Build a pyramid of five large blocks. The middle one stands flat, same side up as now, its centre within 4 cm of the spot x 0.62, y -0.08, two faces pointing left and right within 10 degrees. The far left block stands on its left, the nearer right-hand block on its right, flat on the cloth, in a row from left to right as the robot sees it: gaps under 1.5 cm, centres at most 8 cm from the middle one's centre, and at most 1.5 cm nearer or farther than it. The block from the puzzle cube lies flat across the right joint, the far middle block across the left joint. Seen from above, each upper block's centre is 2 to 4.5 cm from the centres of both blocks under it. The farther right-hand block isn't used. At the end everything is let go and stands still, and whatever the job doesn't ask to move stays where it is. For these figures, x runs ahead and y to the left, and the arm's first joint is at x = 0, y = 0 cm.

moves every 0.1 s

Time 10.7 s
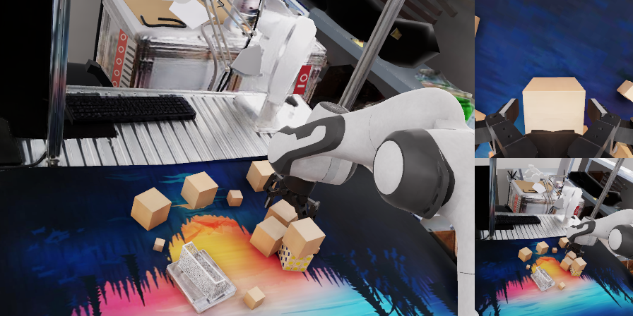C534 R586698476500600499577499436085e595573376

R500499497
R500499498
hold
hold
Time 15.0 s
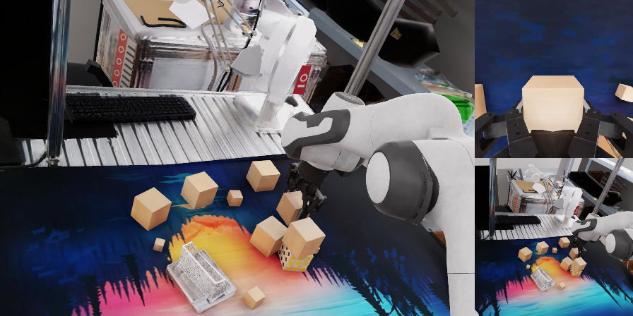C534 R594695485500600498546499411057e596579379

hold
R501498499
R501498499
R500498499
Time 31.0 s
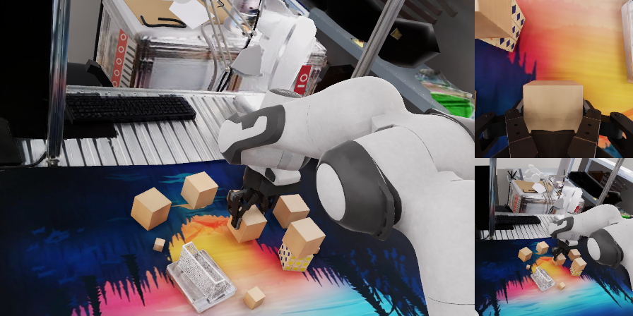C534 R561694460506599487415498447057e573571366

R498501503498503498490
R498500502498503498490
R499500502498503498490
R499500502499503498490
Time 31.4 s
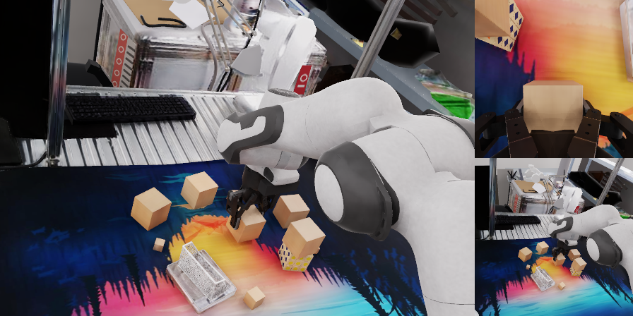C534 R560694460506599487415498448057e573572366

R500500503499502498490
R501500502
R502500502
R502500501
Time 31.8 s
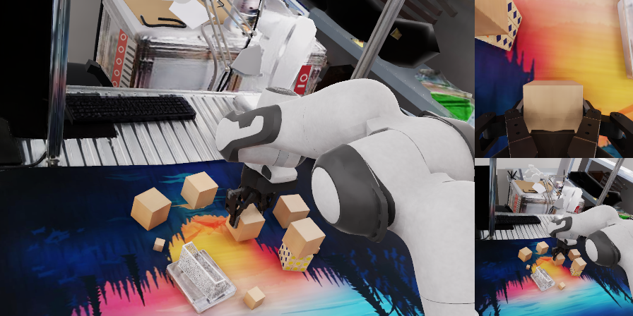C534 R560694461507599486414499449057e572573367

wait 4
R500502499
R500505499
R501507499
R501508499
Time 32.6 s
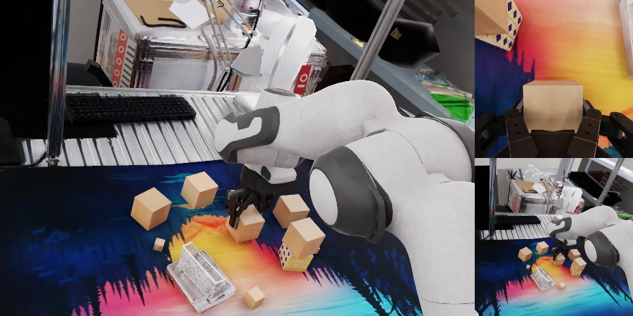C534 R560695461508599485414499449057e572574367

R500509500
R500508501
R499508502
R498506503
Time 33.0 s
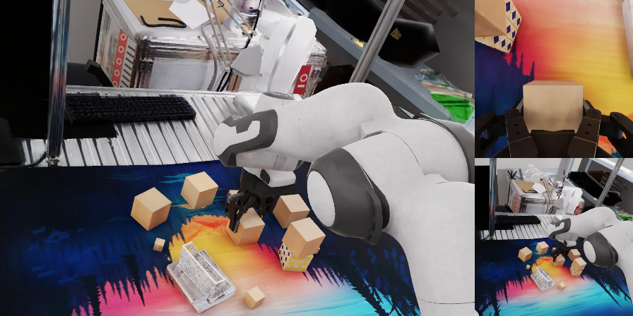C534 R561697460508598485414499449057e572575368

R498504503
R498503504
R498502503
R498502503
R498502503
R498502503
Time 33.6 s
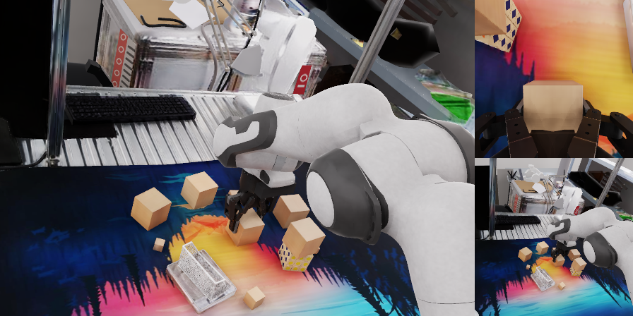C534 R561698461508599485414500449057e572575368

R498502503
R498502501
R499502500
R500502500
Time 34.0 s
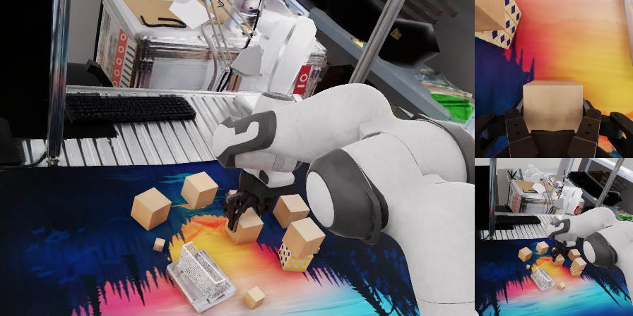C534 R560698461508599486414500449057e571575368

hold
hold
R500500500
hold
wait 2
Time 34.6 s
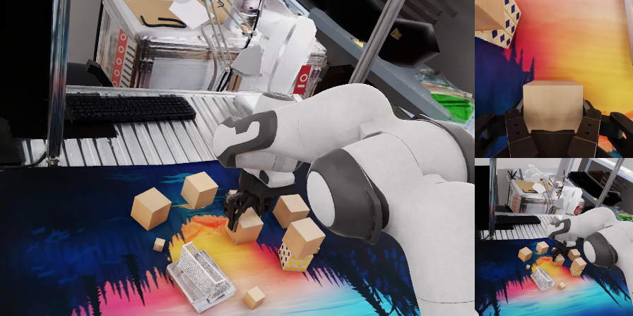C534 R560698461508599486414499449057e572575368

R500499500500500500528
R500499500500500500528
R500492500500500500528
R500484500500500500521
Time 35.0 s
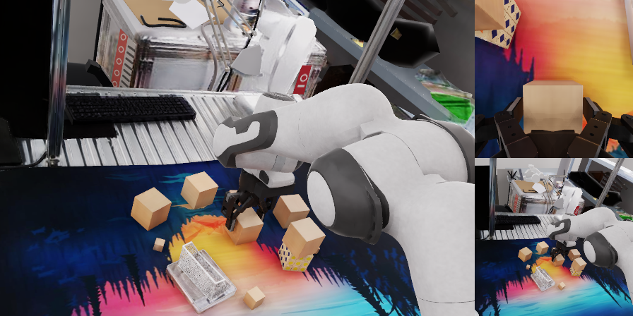C534 R560698461508599486414499449077e572575368

R500475500500500500512
R500467499
R497453496
R495443494
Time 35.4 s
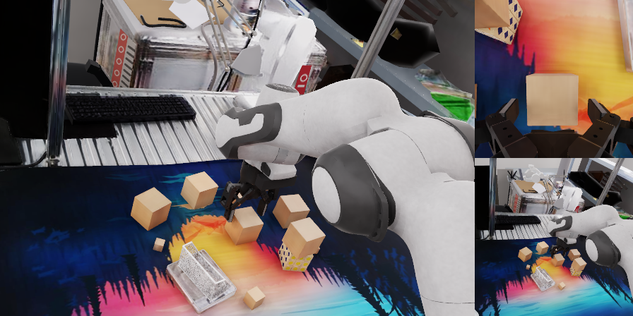C534 R559691463506599488414499449085e573572367

R482449491499497499500
R470460490500494499500
R460473488500492499500
R470485487499494498500
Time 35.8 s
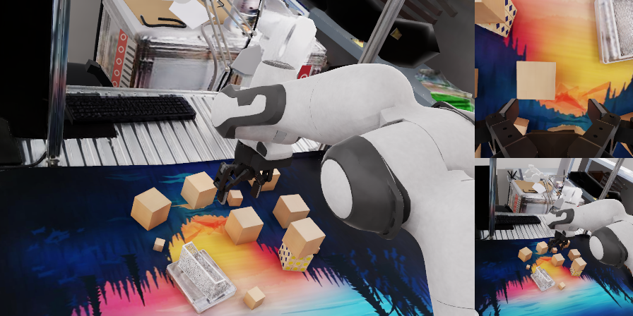C534 R549681463504599490416498445085e572568363

R469493488500493498500
R468496490500492498500
R463497493502490499500
R471497496502492499500
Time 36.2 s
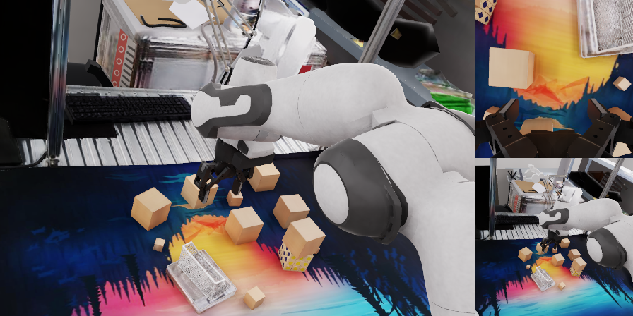C534 R538680460503600491420497440085e569568361

R469500498503491499500
R467503500503490500500
R461506501504488500500
R470505501503490499500
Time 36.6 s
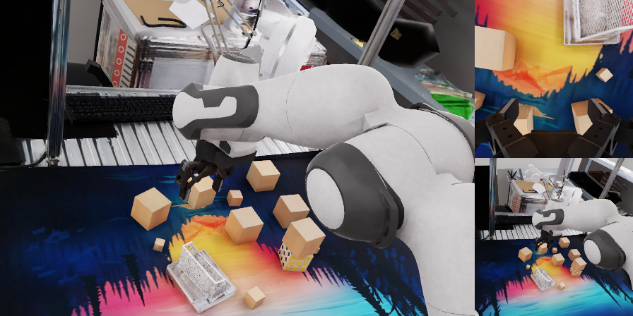C534 R527681459501600494424497435085e567569361

R468507501503489499500
R467507502503489500500
R466507503503488500500
R469507503503489500500
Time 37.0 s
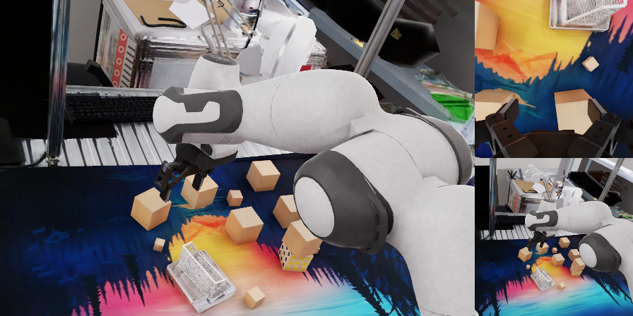C534 R517682458499600496429497429085e564572361

R473507503503490499500
R478506503503492499500
R483505503503493498500
R486504503502493498500
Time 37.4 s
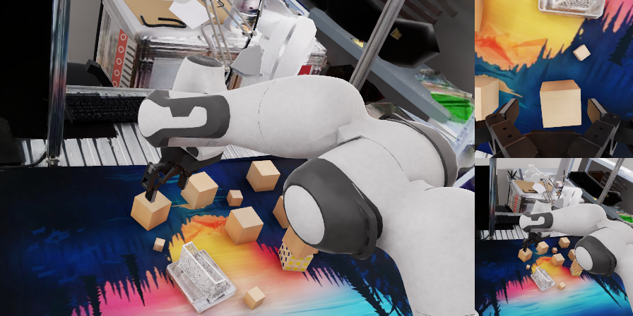C534 R510684457498600498433497426085e562575361

R489503503502494498500
R490502503502494498500
R491502503502494498500
R491502503502494498500
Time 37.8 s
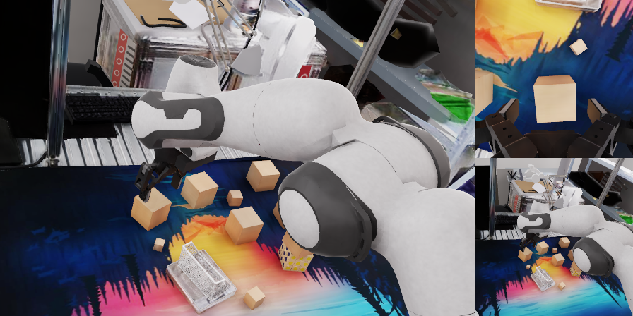C534 R507685457498600498434497425085e561577361

R491502502501494498500
R493502502501495498500
R496501502501495498500
R499501502501496498500
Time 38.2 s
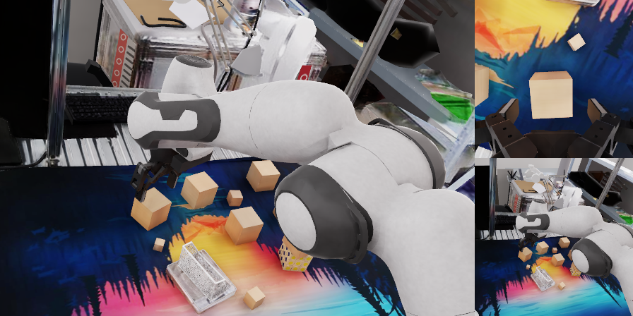C534 R505685458497600499435497424085e561578361

R500500501501496498500
R500500501501496498500
R500499501501496498500
R500500501501497498500
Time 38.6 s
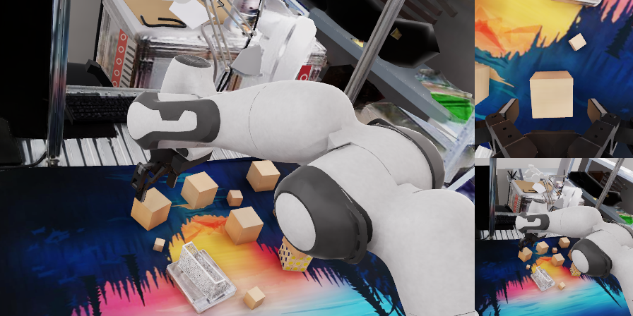C534 R505685458498600499436498423085e561578361

R500500501501498498500
hold
R502510501500498498500
R503518501500497498500
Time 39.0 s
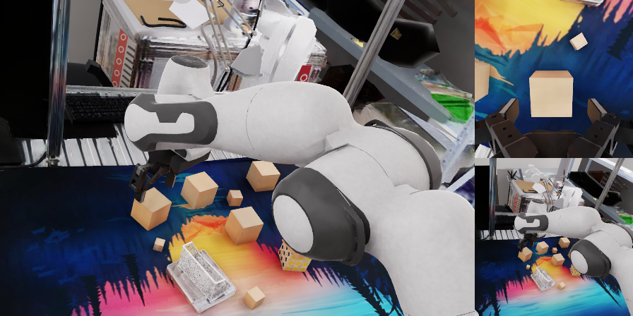C534 R504686458499600500438499421085e560579361

R503523501500497498500
R502522502500497498500
R501519503
R500515504
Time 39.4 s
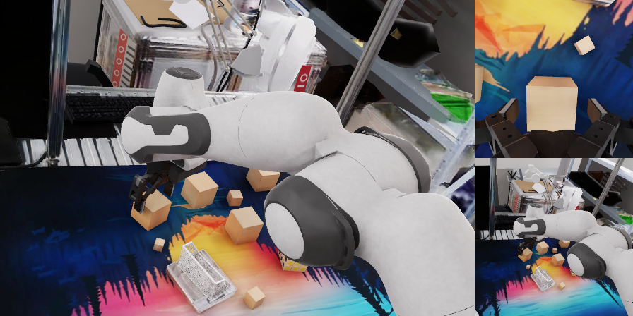C534 R505693457502600499441500419085e559583362

R499511504
R499509504
R499509503
R500509503
